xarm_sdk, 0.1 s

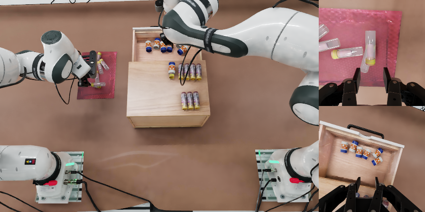R 494 -37 265, 7 -6 -100, 24 -97 7, 45. L 414 403 93, 0 -2 -100, -100 -4 0, 41. Camera -50 27 1046, 32 2 -95, -1 -100 -3
right.set_servo_cartesian([494.0, -36.9, 264.9, 175.8, -3.1, 14.2])
right.set_gripper_position(435)
left.set_servo_cartesian([413.8, 403.0, 93.2, 180.0, -1.4, -87.8])
left.set_gripper_position(395)

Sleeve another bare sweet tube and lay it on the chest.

right.set_servo_cartesian([513.0, -42.8, 254.1, 177.1, -5.4, -18.8])
right.set_gripper_position(440)
left.set_servo_cartesian([412.9, 403.2, 94.0, 179.9, -1.3, -87.9])
left.set_gripper_position(398)
